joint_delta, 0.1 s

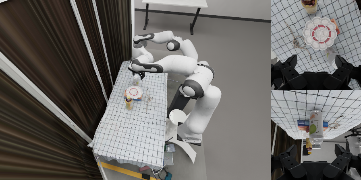R joints -37 51 18 -72 35 82 4, 620 -326 192, -20 86 -47, -97 -23 0, 85. L joints -18 10 -12 -103 2 113 -143, 533 -44 318, 0 0 -100, 92 -39 0, 85. Camera 346 715 1164, 16 -57 -80, -97 -26 0

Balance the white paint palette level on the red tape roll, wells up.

done
